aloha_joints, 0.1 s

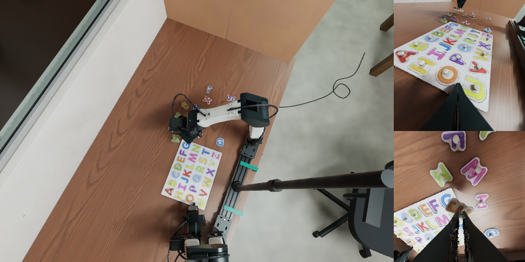R joints 22 101 65 -48 0 42, 305 -133 74, 11 1 -99, -33 -94 -5, 8. L joints 26 94 9 -12 62 89, 155 165 19, 34 -81 -47, -89 -44 13, 0. Camera 166 119 1115, 11 -27 -96, -92 -39 0
[0.448, 1.638, 0.150, -0.207, 1.079, 1.551, 0.00, 0.387, 1.761, 1.131, -0.833, 0.009, 0.728, 0.09]

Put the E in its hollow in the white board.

[0.451, 1.644, 0.151, -0.209, 0.956, 1.547, 0.00, 0.498, 1.839, 1.231, -0.869, -0.005, 0.992, 0.00]
